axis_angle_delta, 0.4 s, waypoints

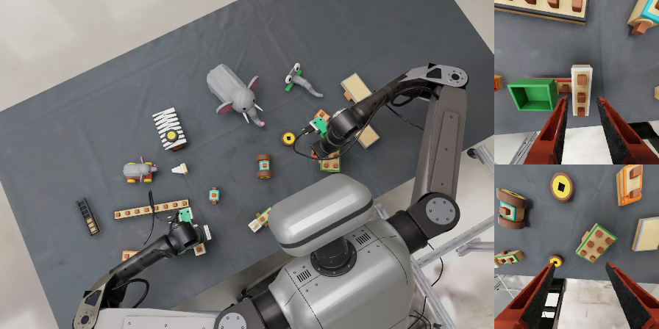R 273 -205 150, -2 5 -100, 0 -100 -5, 73. L 247 276 78, 2 0 -100, -21 -98 0, 39. Camera 151 139 1281, 18 -10 -98, -49 -87 0

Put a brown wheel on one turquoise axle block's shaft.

right position: 9.7 3.8 -3.9; rotation: -0.11 -0.16 -0.98 12.0; gripper: 7.2
left position: 5.6 -7.0 3.1; rotation: -0.20 -0.52 -0.83 17.3; gripper: 5.1
